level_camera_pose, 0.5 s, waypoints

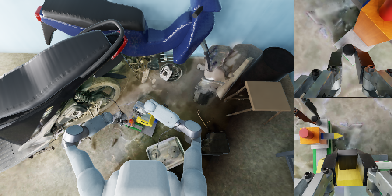R -72 1374 515, -36 92 15, 37 0 93, 26. L -176 1469 477, 41 89 21, 45 0 -89, 16. Camera 1557, 1 90 44, 100 -1 0
R482843379464592515537500593026 L456867369541589521545500411016

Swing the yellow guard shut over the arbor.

R482844379464592515536500593046 L456867369541589521545500411002
